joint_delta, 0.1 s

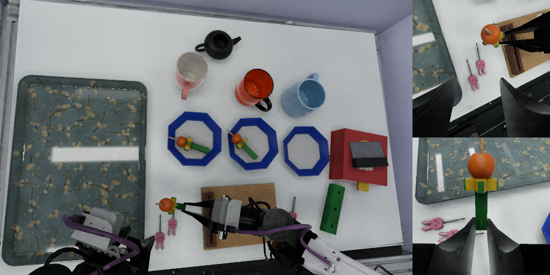R joints 53 104 45 46 -24 -3, 230 115 102, 20 96 -21, 98 -21 -4, 13. L joints 1 42 45 -48 30 -7, 196 223 180, 63 -49 -61, -26 -87 43, 52. Camera 300 200 708, 15 -21 -97, -2 -98 21

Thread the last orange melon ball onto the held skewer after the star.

R455296432283642551487 L328462455590351521501
